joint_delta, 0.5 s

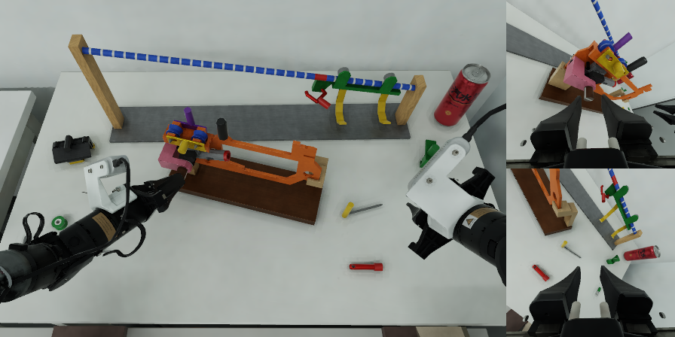R joints 5 52 -32 6 34 -52, 246 -260 175, 66 10 -74, 62 -63 47, 30. L joints -8 84 -15 41 -50 -68, 301 150 126, 74 -58 -35, -22 -69 69, 31. Camera -4 -7 705, 50 2 -87, 1 -100 -1

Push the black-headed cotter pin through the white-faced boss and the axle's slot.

R500500500500500500501 L507492508503503495501
